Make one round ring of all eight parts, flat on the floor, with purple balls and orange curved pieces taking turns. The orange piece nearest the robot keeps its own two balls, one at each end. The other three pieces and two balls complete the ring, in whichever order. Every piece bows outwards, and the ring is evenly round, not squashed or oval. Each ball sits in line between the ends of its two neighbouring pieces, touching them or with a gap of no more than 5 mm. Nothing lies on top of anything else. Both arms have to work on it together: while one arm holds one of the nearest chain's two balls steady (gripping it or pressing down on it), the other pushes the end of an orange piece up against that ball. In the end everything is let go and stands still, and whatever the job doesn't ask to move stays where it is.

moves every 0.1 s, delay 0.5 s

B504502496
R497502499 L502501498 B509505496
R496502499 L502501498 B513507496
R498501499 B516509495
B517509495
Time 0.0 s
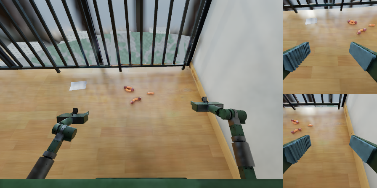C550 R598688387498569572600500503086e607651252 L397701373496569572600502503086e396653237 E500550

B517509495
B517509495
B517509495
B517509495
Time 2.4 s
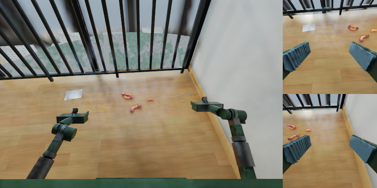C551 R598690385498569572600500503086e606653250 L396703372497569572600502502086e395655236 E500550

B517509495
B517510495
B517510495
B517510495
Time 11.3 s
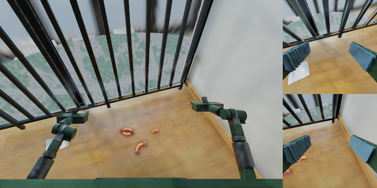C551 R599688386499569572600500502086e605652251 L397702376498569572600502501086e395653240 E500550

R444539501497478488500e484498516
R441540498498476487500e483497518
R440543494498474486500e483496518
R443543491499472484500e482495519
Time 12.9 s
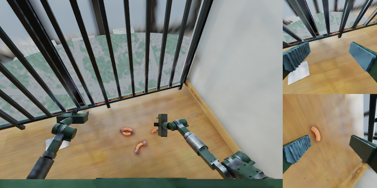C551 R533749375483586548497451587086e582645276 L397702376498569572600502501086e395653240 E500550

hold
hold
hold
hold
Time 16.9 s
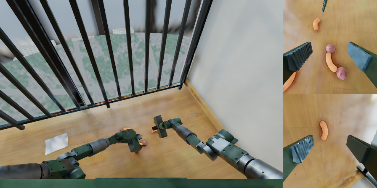C551 R532758374490592537472462588072e567633293 L505759347560576524538499407077e427643281 E500550

R499508501495500498500e496515502 L499508499
R500506502 L499506499
R499507501497500499491 L500509499500500501494
R499506501496500498491 L501506500500500500494
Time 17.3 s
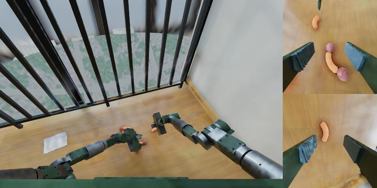C550 R529756373493595530470469590058e561628298 L503757344560576525539499408066e421648274 E500550

R499508502495499498500 L501510499e489526495
R499507502496499498500 L500508499
R500509502495500497500 L500509500
R499509501494500497500e498518504 L500510500
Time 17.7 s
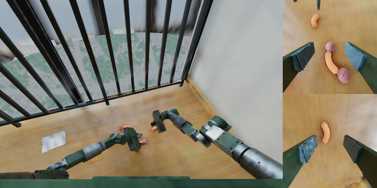C551 R529751373495597524470476592053e560625299 L503752344559576525539500408063e418649270 E500550

R500510501495500498500 L502510499
R499508502496500498500 L501507499
R499508502496500497500 L501507500
R499508501495500497500e498518504 L502508501
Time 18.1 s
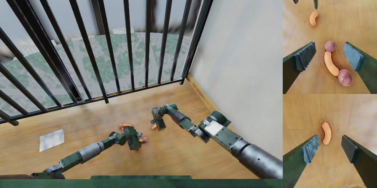C551 R529744373498599517469483594050e557619302 L503744344560576524538500407061e413648269 E500550

R499509501495500498500 L502509500
R500509502495500498500 L502508500
R500508502495500498500 L502508500
R500506501497500498500 L501506500
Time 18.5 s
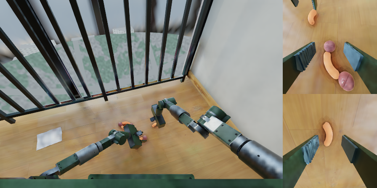C551 R531742371502599510469491595050e558620303 L506741342560576524537500407061e414654264 E500550

R499505501 L500505500
R499505501 L501505500
R500506500 L502504500
R500506500 L502505500
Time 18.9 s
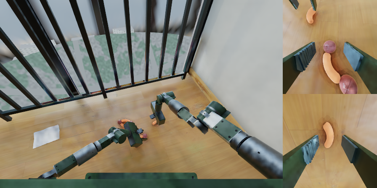C551 R532733374504600505469497595050e558613308 L508732345560576524538500407061e414651266 E500550

R500505500 L502504501
R500506501 L502504501
R500506500 L502503500
R501506500499500500500 L501505500
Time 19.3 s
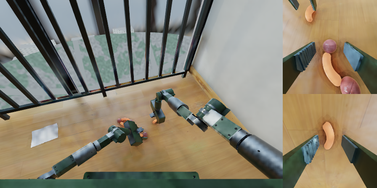C551 R526732374506600503467499595050e552614308 L502732344560576525539500408061e408655263 E500550

R500505500 L502504501
R500506500 L502505501
R500505500 L502503500
R500504500 L501503500
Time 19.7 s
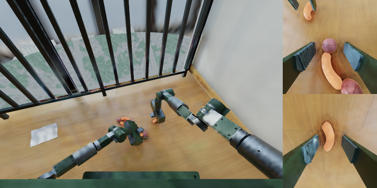C552 R529731372506600503467499594050e556613307 L506730343559576525539500408061e413653260 E500550

hold
hold
hold
R501503500 L501501500500501501500
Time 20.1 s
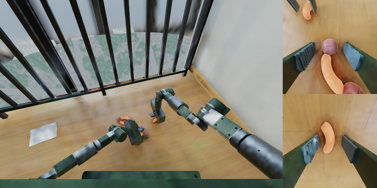C551 R531728372506600502469500595050e556611307 L508727343560576524538500407061e412651263 E500550

R501504500 L503501500
R501505499 L503501501
R501505500 L502503500
R501503500500500500460 L502501501500501500460
R502503500499500500460 L502500501500501500460
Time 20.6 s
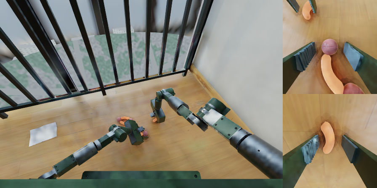C551 R531728372506600502469500595050e556611307 L508726343560577524537500407061e413651263 E500550

R502502500499500500474 L501500500500500500475
R501501500500500500488 L500502499500500500488
R500501500500500500488 L500501500500500500489
R500501500500500500488 L500501500500500501489
